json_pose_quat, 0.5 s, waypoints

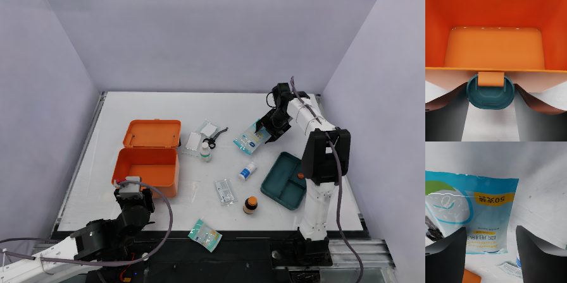R 447 -229 73, 20 9 -97, -72 -66 -21, 52. L 186 233 107, 94 1 -33, 1 -100 1, 49. Camera -96 9 839, 56 -2 -83, -2 -100 2
{"right": {"position": [0.447, -0.229, 0.073], "rotation": [0.084, -0.908, 0.404, -0.074], "gripper": 0.052}, "left": {"position": [0.186, 0.233, 0.107], "rotation": [0.002, 0.816, 0.007, 0.579], "gripper": 0.049}}

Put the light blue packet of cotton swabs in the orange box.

{"right": {"position": [0.480, -0.234, 0.077], "rotation": [0.038, -0.963, 0.201, -0.177]}, "left": {"gripper": 0.005}}
